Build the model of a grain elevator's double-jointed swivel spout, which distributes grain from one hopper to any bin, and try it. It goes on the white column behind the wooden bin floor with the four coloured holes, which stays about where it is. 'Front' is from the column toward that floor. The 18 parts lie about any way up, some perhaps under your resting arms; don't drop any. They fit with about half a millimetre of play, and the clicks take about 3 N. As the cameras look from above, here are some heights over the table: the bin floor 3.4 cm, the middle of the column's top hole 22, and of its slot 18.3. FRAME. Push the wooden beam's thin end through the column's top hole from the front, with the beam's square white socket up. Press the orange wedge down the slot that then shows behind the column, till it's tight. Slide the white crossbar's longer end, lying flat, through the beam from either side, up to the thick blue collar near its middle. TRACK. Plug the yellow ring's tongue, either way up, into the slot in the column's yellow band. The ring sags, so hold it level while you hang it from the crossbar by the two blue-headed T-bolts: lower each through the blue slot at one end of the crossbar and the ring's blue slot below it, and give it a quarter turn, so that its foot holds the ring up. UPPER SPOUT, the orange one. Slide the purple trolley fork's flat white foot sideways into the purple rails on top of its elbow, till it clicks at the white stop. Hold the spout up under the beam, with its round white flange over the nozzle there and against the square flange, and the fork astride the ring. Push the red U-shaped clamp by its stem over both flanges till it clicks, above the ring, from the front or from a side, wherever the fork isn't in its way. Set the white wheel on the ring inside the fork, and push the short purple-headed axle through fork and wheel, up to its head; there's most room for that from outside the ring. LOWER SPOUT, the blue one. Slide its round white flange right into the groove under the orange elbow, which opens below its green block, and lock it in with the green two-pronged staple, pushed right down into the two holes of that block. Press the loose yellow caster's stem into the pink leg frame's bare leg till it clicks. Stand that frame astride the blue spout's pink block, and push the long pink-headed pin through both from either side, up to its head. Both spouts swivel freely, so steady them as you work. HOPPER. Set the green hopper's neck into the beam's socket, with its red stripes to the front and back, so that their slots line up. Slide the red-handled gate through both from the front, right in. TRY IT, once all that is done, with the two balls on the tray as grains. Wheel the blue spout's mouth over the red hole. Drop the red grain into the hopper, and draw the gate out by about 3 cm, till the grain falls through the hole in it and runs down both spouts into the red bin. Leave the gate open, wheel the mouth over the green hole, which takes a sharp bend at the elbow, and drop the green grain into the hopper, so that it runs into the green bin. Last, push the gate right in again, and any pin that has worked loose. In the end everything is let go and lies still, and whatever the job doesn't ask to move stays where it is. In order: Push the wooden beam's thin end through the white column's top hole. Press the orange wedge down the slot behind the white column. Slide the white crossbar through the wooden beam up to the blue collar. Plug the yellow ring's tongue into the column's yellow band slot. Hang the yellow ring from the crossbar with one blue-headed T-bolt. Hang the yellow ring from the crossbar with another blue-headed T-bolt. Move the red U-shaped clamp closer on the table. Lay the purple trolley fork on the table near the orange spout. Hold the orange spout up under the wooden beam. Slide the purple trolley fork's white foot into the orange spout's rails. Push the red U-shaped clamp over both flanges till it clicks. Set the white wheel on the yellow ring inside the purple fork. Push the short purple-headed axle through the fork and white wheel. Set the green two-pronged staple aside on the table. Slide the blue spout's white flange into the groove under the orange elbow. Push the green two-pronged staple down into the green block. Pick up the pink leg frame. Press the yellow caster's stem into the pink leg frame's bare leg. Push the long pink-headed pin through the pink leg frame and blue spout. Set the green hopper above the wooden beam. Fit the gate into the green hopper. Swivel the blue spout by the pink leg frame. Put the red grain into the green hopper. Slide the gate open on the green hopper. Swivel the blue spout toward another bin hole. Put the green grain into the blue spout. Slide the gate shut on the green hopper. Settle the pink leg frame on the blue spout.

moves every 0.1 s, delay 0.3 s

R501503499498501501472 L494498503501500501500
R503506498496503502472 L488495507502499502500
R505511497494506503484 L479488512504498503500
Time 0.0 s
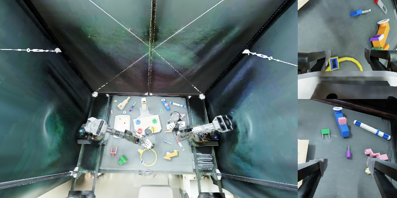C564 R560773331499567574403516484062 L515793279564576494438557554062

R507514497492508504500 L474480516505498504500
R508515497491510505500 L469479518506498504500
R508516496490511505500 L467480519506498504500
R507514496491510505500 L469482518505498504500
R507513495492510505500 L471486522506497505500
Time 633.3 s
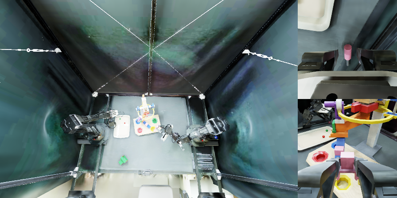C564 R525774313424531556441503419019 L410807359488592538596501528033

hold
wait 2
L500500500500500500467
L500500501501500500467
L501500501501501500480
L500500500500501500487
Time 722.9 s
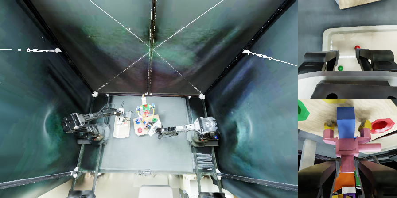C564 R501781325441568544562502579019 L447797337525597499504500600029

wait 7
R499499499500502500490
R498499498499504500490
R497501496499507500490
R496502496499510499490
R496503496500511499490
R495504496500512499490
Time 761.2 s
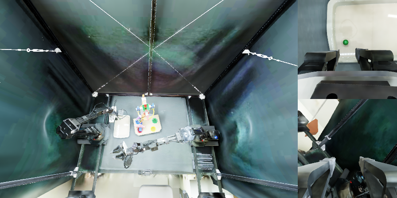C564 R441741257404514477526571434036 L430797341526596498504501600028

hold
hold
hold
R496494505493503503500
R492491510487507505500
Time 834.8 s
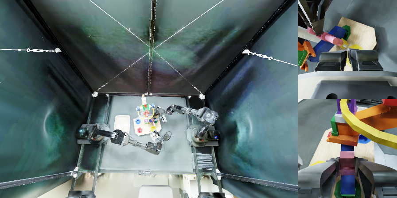C564 R516784334419551470534499406019 L522792312501555584444431546000

L503492513
L501491510
L502489507
L502489505
L502488505
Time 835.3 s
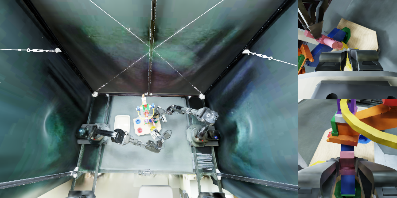C564 R516784334419551470534499406019 L523793315501555583443432546000

L502488505
L502488505
L502489504
L501492502
L501496500
L501497500
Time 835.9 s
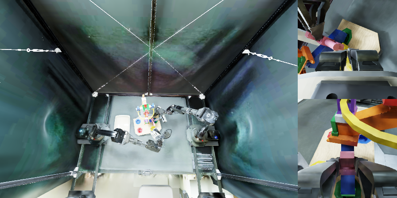C564 R516784334419551470534499406019 L523792316501555583443432546000

L500498500
hold
hold
hold
hold
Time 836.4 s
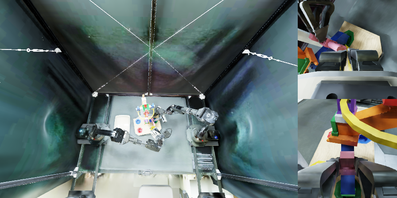C564 R516784334419551470534499406019 L523790316501556583442433546000

L498501500
L496501502
L497500503
L498499504
L499499504
L499499505
L499500505
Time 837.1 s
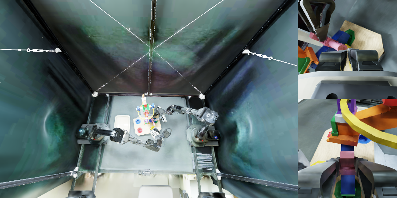C564 R516784334419551470534499406019 L522791317502556583442433546000

L498500505
L498500505
L499499505
L499500505
L498501505
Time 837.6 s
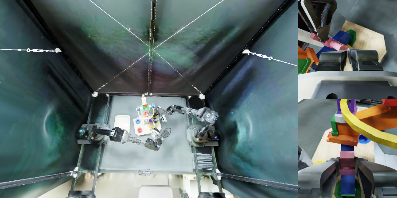C564 R516784334419551470534499406019 L522791318502556583442433546000

L498500505
L499500504
L499500505
L498500505
L498499506
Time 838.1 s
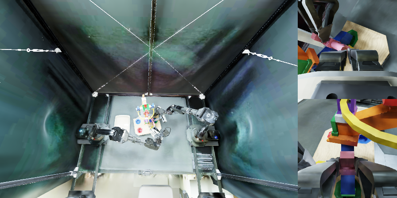C564 R516784334419551470534499406019 L521791319502556583442433546000

L498499507
L498500508
L497500509
L497500509
L498501508
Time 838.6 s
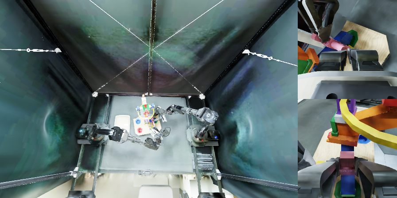C564 R516784334419551470534499406019 L521790319503556583442433547000

L498500508
L498501508
L498501508
L498500508
L498500507
L500500500500500500500
L500500500
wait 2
L501500498
L502500496
L503500493
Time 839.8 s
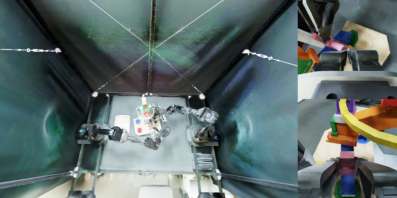C564 R516784334419551471534499406019 L521790320503556583442433547000

L504500491
L505502490
L505505488
L506509485
L506510482500503502500
L505510482500503502500
R500499502 L504508483499504502500
